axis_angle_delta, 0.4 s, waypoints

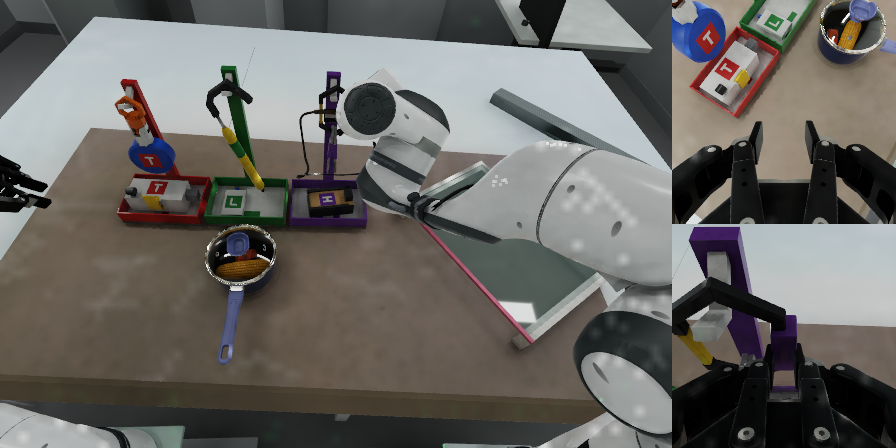R 672 -41 329, 77 2 -64, 4 -100 1, 19. L 415 555 300, 30 -44 -85, -83 -56 0, 44. Camera 5 0 851, 57 -2 -82, 4 -100 5

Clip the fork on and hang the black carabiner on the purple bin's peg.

right position: 1.2 0.8 -1.3; rotation: 0.47 0.53 0.71 1.5; gripper: 0.0
left position: 0.0 0.0 0.0; rotation: -0.16 -0.85 -0.50 0.1; gripper: 4.4
